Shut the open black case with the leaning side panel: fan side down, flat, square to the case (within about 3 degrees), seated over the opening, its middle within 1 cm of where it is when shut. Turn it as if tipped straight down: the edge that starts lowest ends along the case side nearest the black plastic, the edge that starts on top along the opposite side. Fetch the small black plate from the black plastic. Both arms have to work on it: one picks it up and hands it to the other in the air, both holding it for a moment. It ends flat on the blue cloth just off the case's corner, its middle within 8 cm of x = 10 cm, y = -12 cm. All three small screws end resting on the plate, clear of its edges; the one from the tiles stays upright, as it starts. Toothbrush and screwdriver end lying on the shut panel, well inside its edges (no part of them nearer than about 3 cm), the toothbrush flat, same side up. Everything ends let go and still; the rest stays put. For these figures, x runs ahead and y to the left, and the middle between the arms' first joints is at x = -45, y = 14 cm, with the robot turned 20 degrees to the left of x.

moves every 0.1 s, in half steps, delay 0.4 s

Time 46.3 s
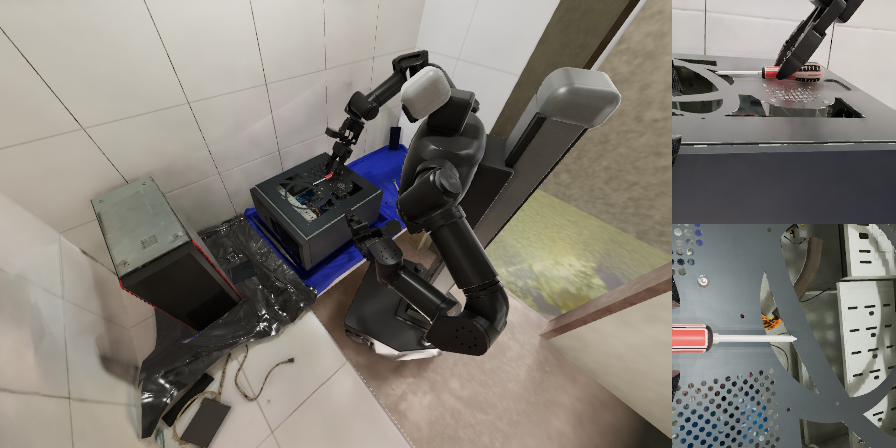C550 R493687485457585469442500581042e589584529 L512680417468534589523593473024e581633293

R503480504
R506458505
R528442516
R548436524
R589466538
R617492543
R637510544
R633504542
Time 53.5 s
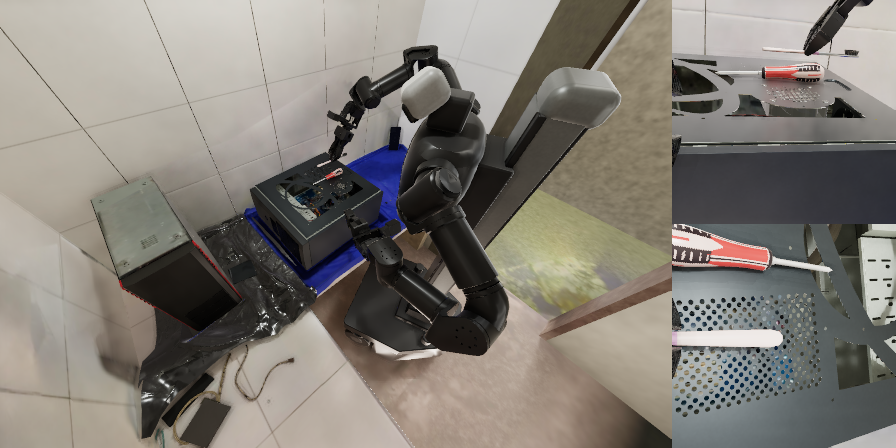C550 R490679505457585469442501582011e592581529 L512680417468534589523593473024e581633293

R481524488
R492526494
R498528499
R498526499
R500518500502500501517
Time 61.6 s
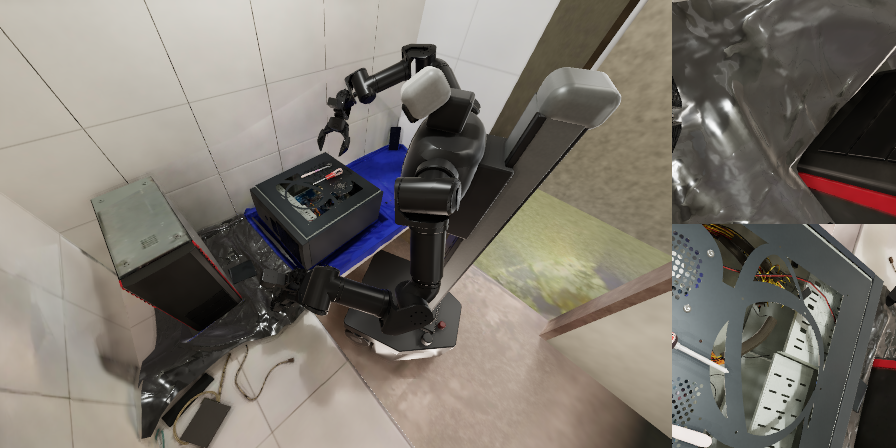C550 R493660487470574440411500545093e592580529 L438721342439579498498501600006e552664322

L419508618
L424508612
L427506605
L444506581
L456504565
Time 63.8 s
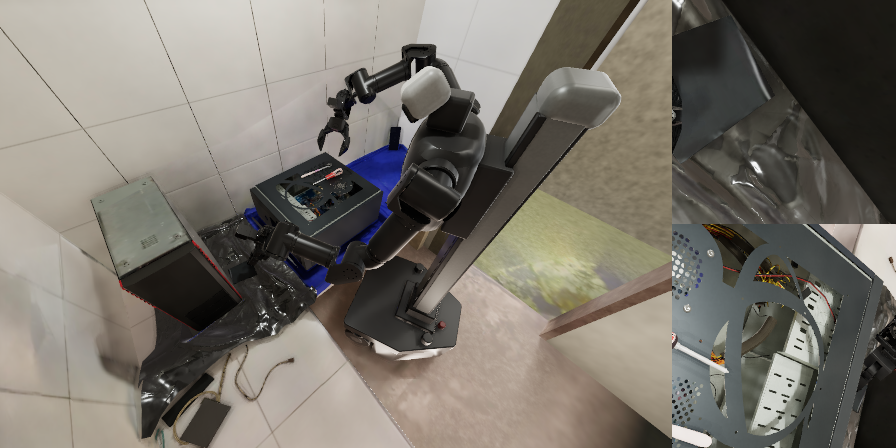C550 R493660487470574440411500545093e592580529 L404729385438578502503499600006e517661352

L501516498
L500510500
L502506501e495496493
L500502500500500500517e493496492
L500504496498500499517
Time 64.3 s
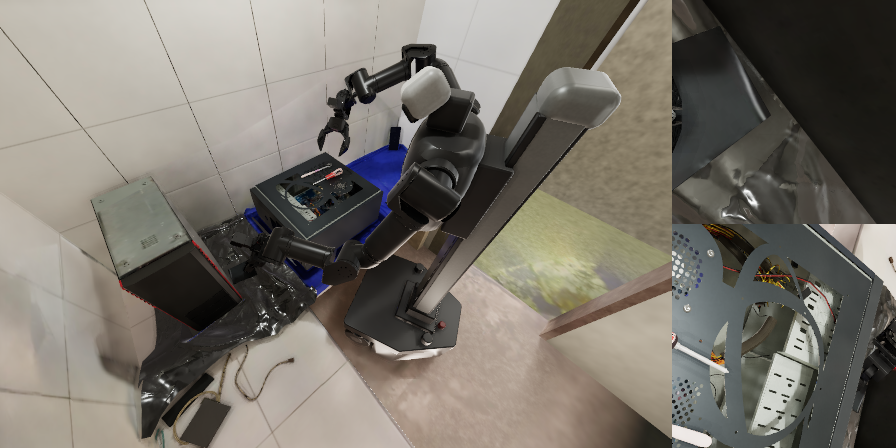C550 R493660487470574440411500545093e592580529 L401734382438578502502500600006e514659351

L503504499499500497514
L502502501501500498506
hold
hold
hold
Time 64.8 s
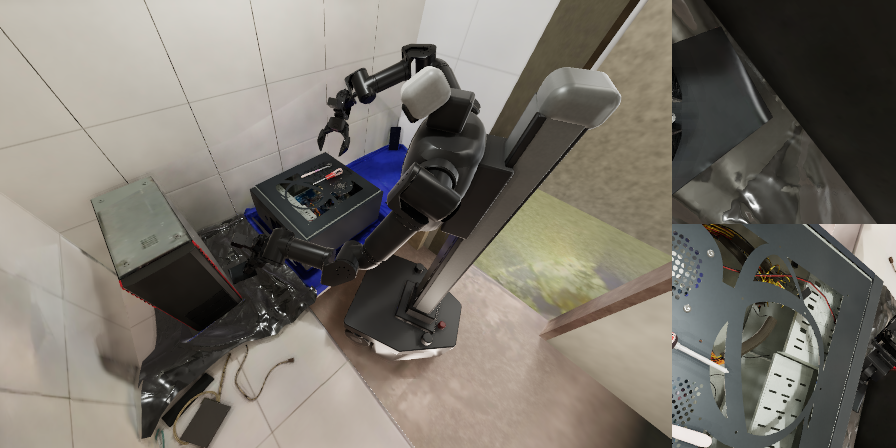C550 R493660487470574440411500545093e592580529 L401734382438579501502500600020e513658351

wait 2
L490494502499504502514
L480486504496506503514
L475488510493518510520
L472492520491530513514
L478502518487534513519
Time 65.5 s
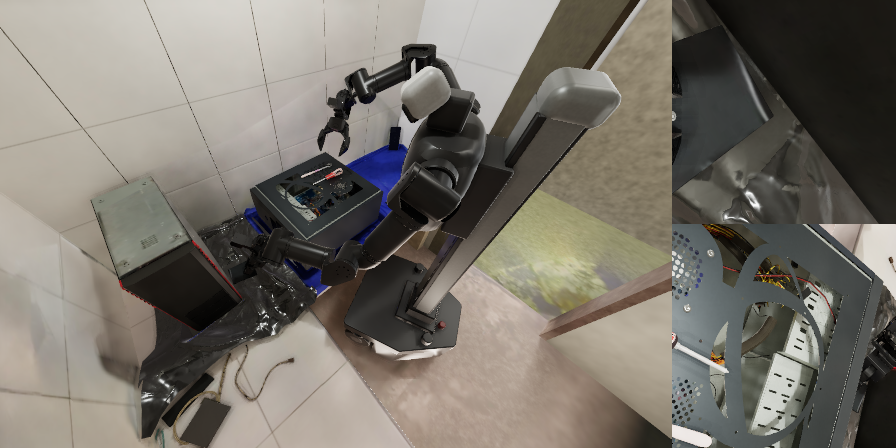C550 R493660487470574440411500545093e592580529 L400734382438579503503499600025e512658350

L477500520486534515514
L477498520488530514517
L481502515489526513511
L489512508494516508508
L497524501496506503500
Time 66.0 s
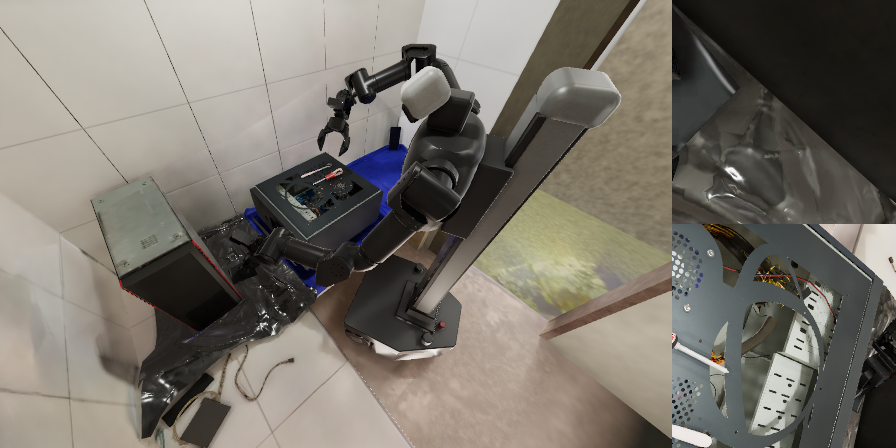C550 R493660487470574440411500545093e592580529 L394733387432572512526508596052e510655348

L515518487
L530506481
L538502470
L541502467
L538498470
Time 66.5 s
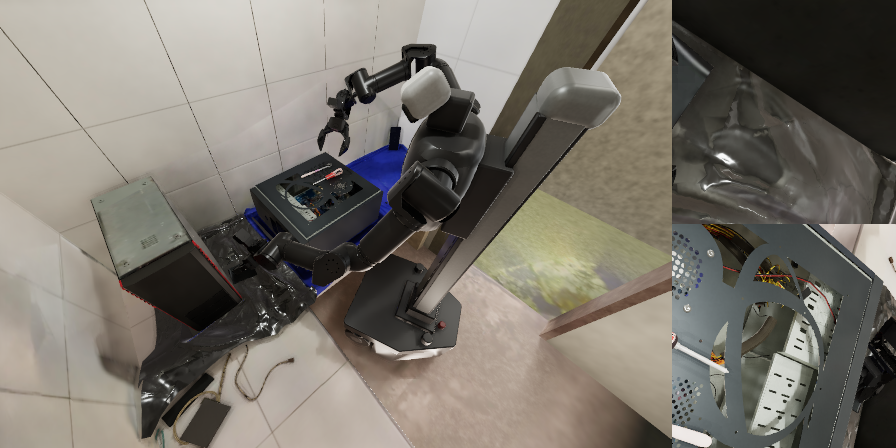C550 R493660487470574440411500545093e592580529 L392736388430569518537515592064e510655346

L533494474
L517482484501494498512
L502474492504486497512
L494480495508470497513e512518539
L498494490510458494508e514524561
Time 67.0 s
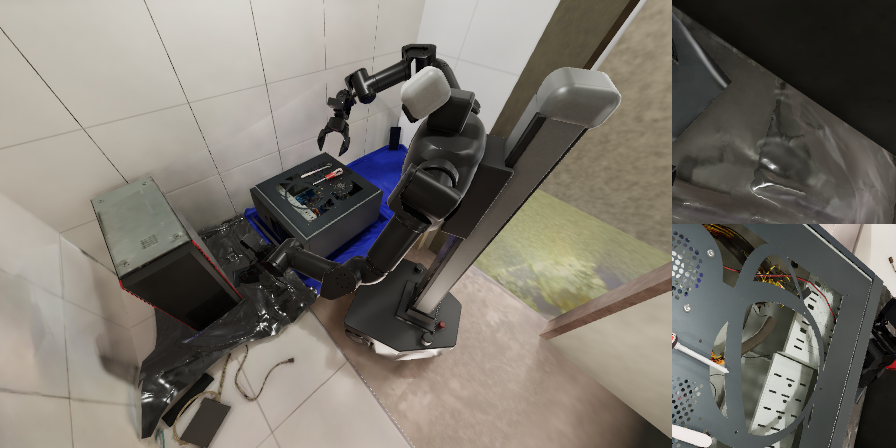C550 R493660487470574440411500545093e592580529 L401735381430569518537515592064e516658338

L502502492513452491509
L498500486513448491507
L499502488513448491509
L500502491513450491507
L499500493512460495507
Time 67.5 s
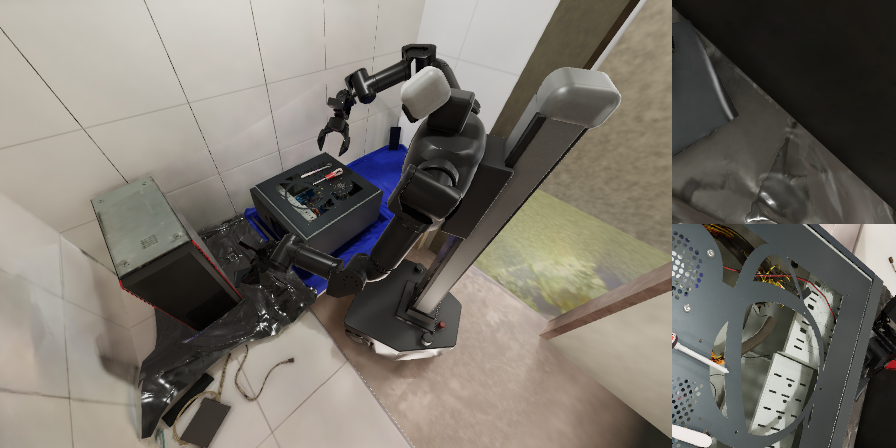C550 R493660487470574440411500545093e592580529 L402733377431572500510509599080e519661345

L500500496509468496505
L501500498504484496500e489492508
L498498504e492496494
L496496496
hold
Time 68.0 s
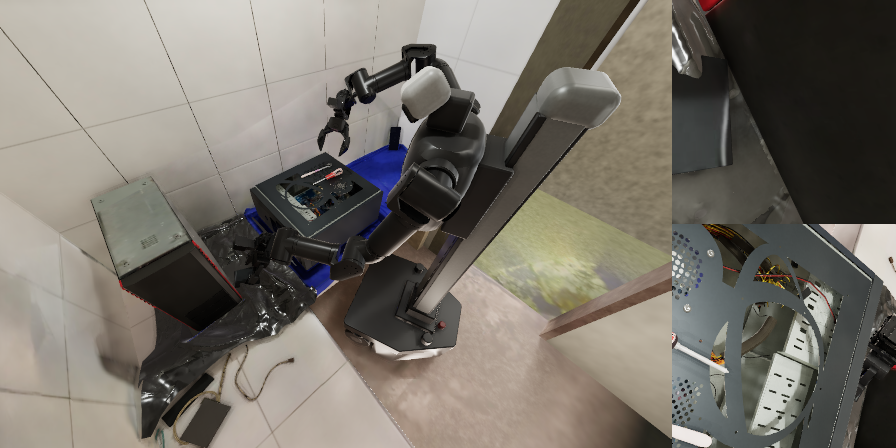C550 R493660487470574440411500545093e592580529 L403734373439577480471501596091e518661358

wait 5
L494500495509502504500
L489500490517506506500
L492510480515504505500
L495514484512504504500
L500522496506502501500e496498478
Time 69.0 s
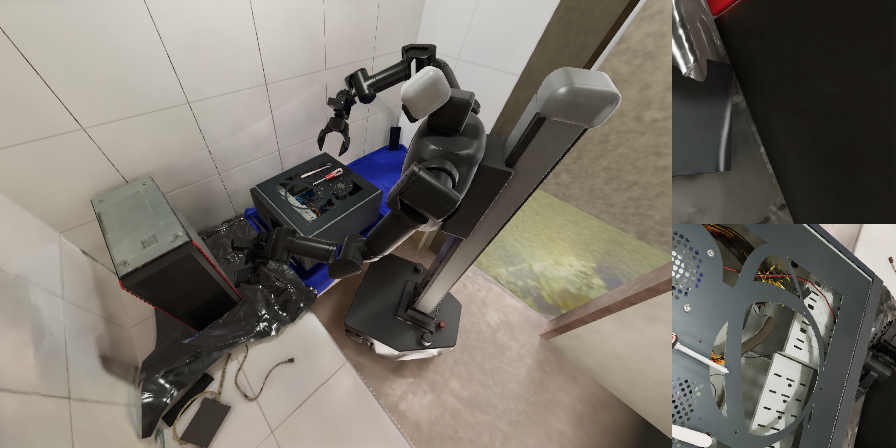C550 R493660487470574440411500545093e592580529 L402733374439578483470497595092e517661357

L502526496e492494485
L502520505
L498508517
L496504513495502497500
L499508506488502496500
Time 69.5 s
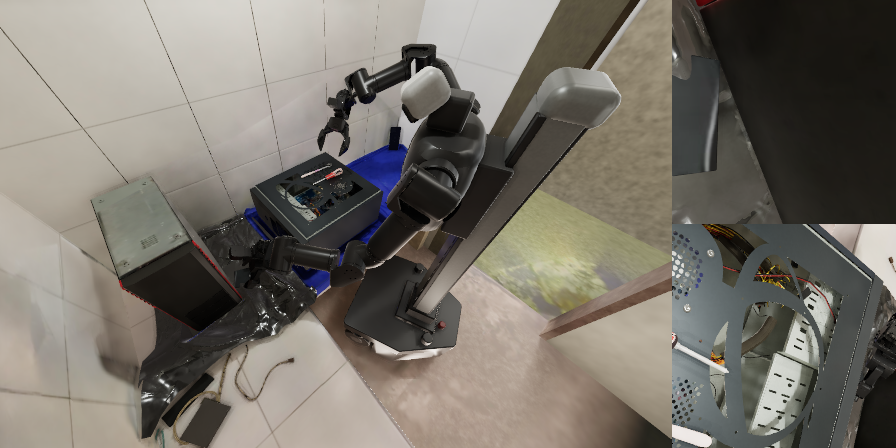C550 R493660487470574440411500545093e592580529 L400737372436577491473488595092e517661353

L501510503485500495500
L501510503485500495500
L500504504490500497500
hold
L502502501500500500478e496498491
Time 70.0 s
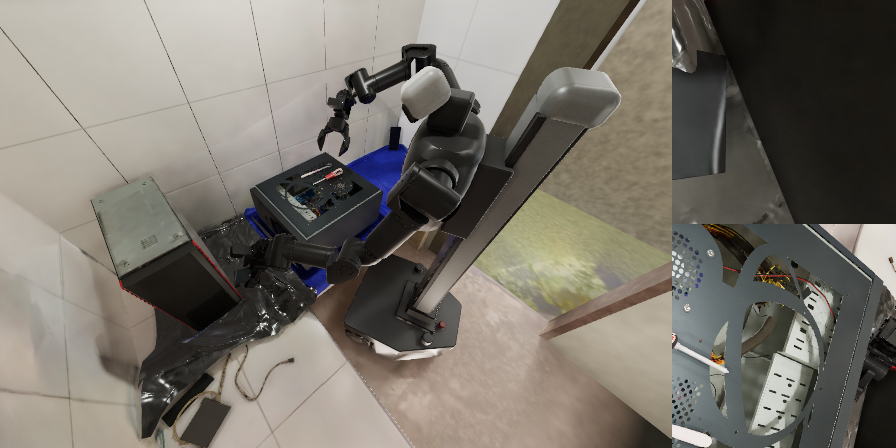C550 R493660487470574440411500545093e592580529 L400739373438578486473496596092e514659355

L501504498500500500478e495496488
L500504496498502499481
L503506499501500498483
L504504500501500498483
L504504500501500498483
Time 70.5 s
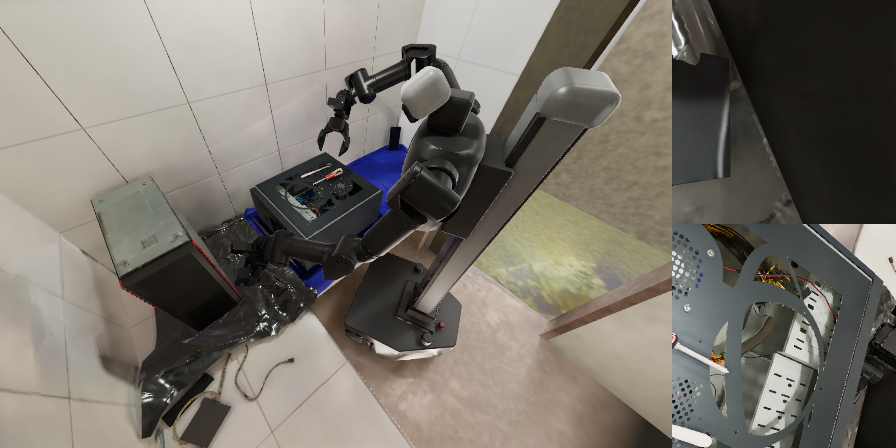C550 R493660487470574440411500545093e592580529 L399739374439577483473500596088e512658357

L504504500
L503504499
L503504499
L503504499
L503502499
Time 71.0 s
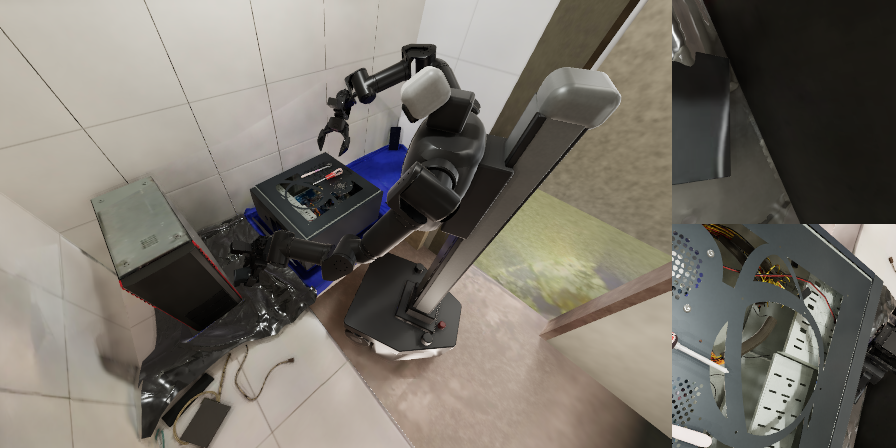C550 R493660487470574440411500545093e592580529 L399739374439577483473500596088e512657356

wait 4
L504484502
L507466504
L503446508
L496432512502504505490
L504416518502516505490
L515406519502526505490
L519392521502534505490
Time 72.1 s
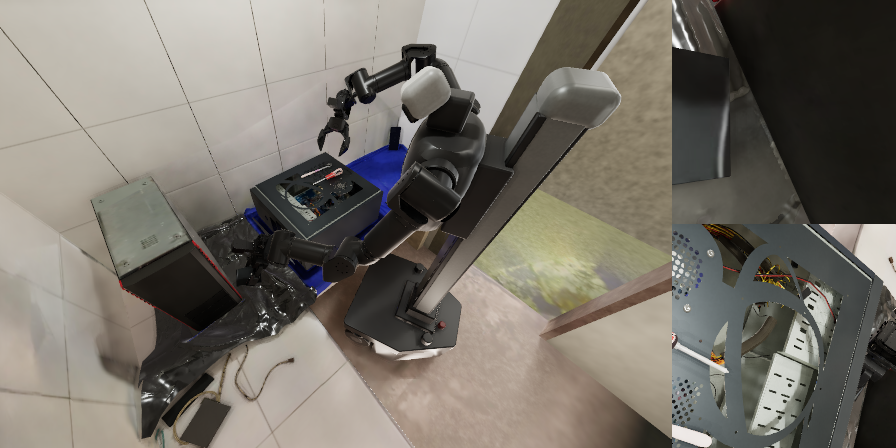C550 R493660487470574440411500545093e592580529 L402735374441579483473501596088e514659353

L524384523500538504490
L524378523501540507490
L524380523501540507490
L527382522502540505490
L526380524502538505490
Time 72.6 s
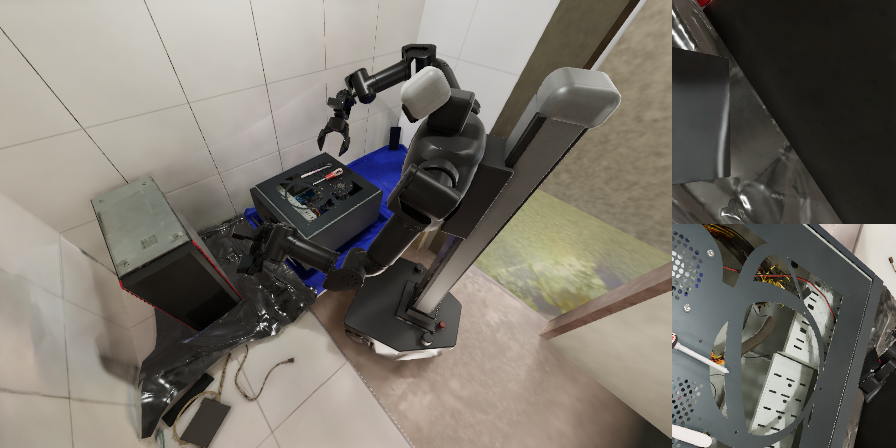C550 R493660487470574440411500545093e592580529 L410715380439579499499501600088e517660343

L526380529502540505490
L530386538502544505490e457446456
L538402550502546505490e460440451
L546422556499548506490
L555448574500548504490
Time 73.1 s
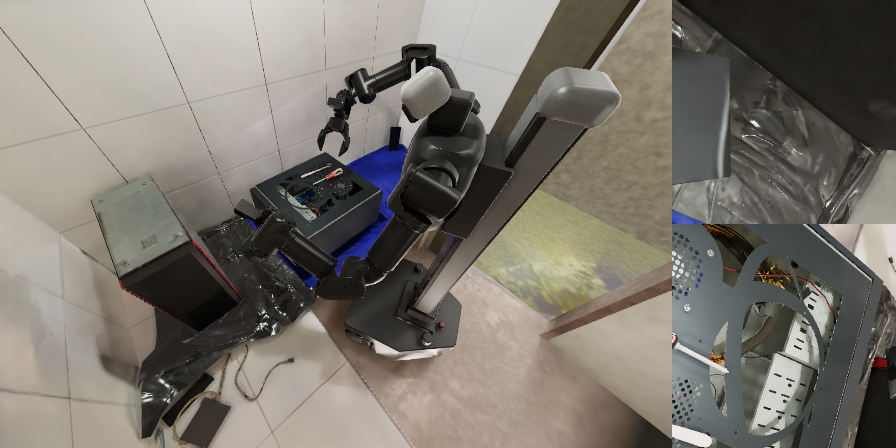C550 R493660487470574440411500545093e592580529 L421689388444579523537499593088e513653333

L556462584500548504490e471452477
L561478589500550504490e473454482
L562484591500550504490
L565486593500548504490
L566486596500548504490
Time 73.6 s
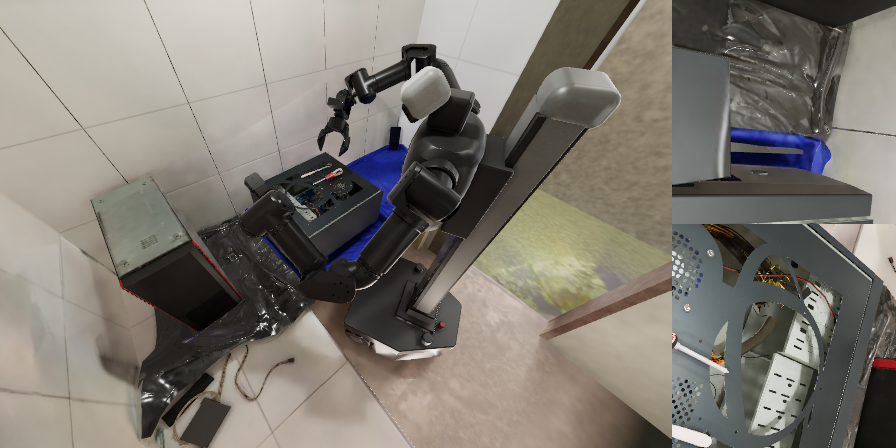C550 R493660487470574440411500545093e592580529 L435674405459578546573498569088e504642326

L566486596500550504490e462446510
L566488596500550504490e462446519
L564492590500550504490
L569490595501550503490
L571488596501550503490
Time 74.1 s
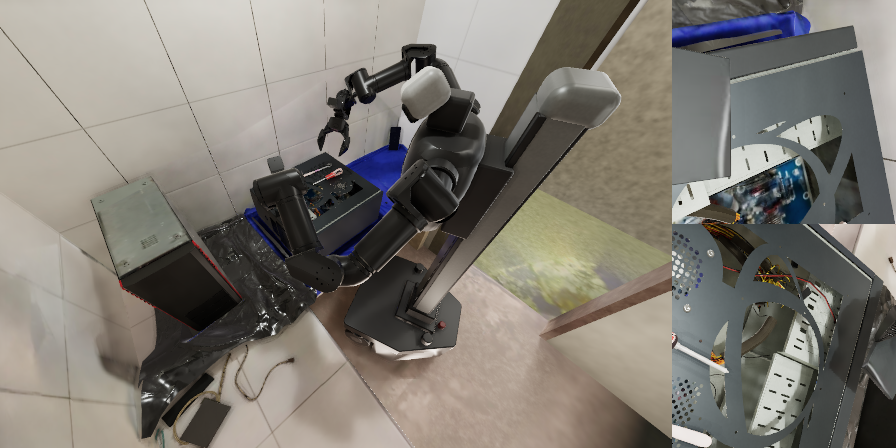C550 R493660487470574440411500545093e592580529 L453672428482578560595498531088e497632327

L568488597501552503490
L567490594501550503490
L566492591501548503490
L558492581501542503490
L547492566501536503490
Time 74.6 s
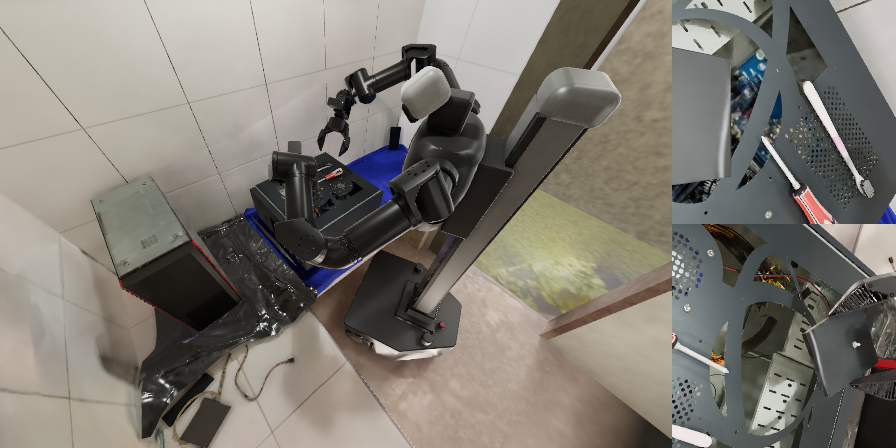C550 R493660487470574440411500545093e592580529 L470671451510578562599499486088e489623338

L524492537501520503490e498498539
L506492514501506503490e502504514
L499492506
L502490505
L500490504
